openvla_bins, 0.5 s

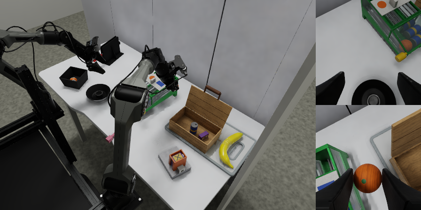R 74 -93 986, 45 36 82, 34 78 -53, 41. L -271 -192 1069, 63 47 62, 14 72 -68, 79. Camera 836, 0 -69 -73

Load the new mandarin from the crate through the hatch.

109 87 163 128 123 85 93 128 128 128 128 128 128 204
